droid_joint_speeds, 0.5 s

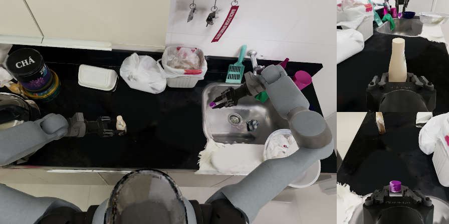R joints -128 -40 57 63 75 18 -79, 501 -339 343, -4 67 -74, 100 -1 -7, 28. L joints 136 22 -65 -109 -69 -9 29, 419 101 287, 21 -84 -50, -97 -25 0, 44. Camera -7 3 1296, 44 -11 -89, -6 -99 10

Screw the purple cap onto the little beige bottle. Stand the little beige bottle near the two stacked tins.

[-0.02, 0.00, 0.11, 0.13, 0.16, 0.02, -0.03, 1.00, 0.01, 0.00, 0.00, 0.00, 0.00, -0.01, -0.01, 1.00]
